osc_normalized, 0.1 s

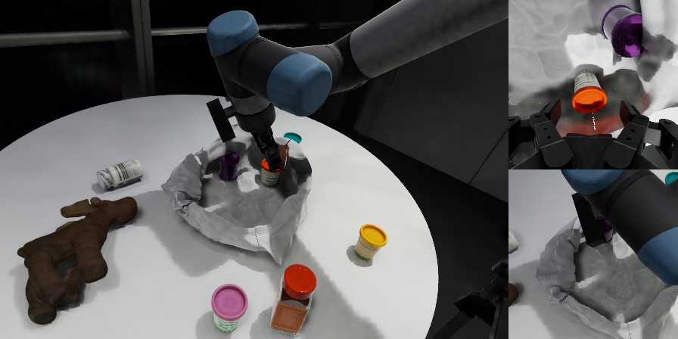R 679 -23 92, -2 -45 -89, 91 -39 17, 69. Camera 342 420 438, 52 -63 -58, -70 -70 13

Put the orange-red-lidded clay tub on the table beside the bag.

[-0.003, 0.000, -0.006, 0.001, -0.001, -0.038, -0.64]
